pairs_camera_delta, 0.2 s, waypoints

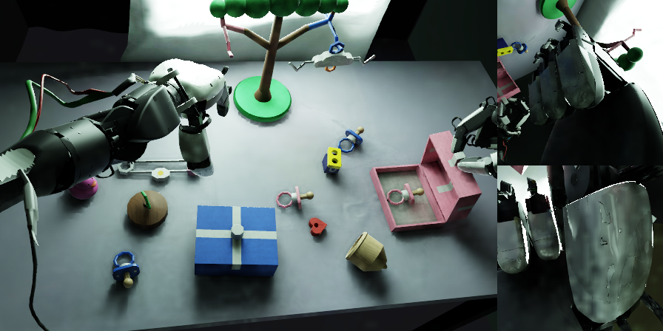R 365 -16 735, -81 42 41, 16 83 -53, 13, tips 16 91 76, 15 52 79, 21 74 13, 40 72 5, 56 71 -7. L -61 -44 670, 49 54 69, 20 -84 51, 95, tips 19 -129 80, 21 -9 84, 20 -73 15, 36 -72 4, 53 -71 -8. Camera 702, 11 -55 -83

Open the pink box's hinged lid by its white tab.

R: position x=+19 y=+1 z=+9 rotation rx=-0.9 ry=-4.4 rz=+2.4 grip=-13 thumb thumb_x=+0 thumb_y=+0 thumb_z=+0 index index_x=+0 index_y=+0 index_z=+0 | L: position x=+1 y=-1 z=+0 rotation rx=-0.1 ry=-0.2 rz=+0.1
